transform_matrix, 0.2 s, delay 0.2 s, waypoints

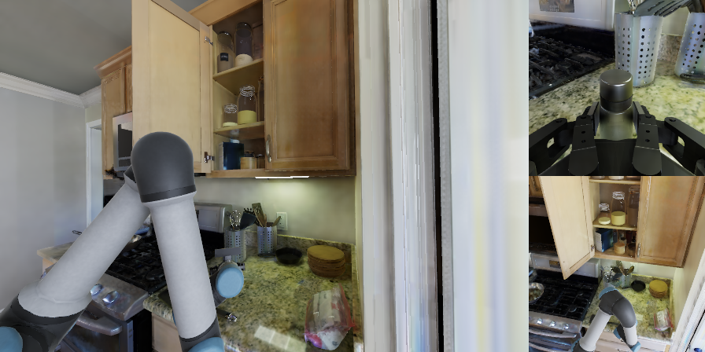R 576 -5 99, 73 61 -32, 64 -77 0, 36. Camera -24 -474 476, 90 43 0, 43 -90 -2
matrix: 0.247 0.641 0.727 0.576 0.206 -0.767 0.607 -0.005 0.947 0.000 -0.322 0.099; gripper: 0.036

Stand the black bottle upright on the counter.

matrix: 0.248 0.638 0.729 0.576 0.206 -0.770 0.604 -0.006 0.947 0.000 -0.322 0.099; gripper: 0.084
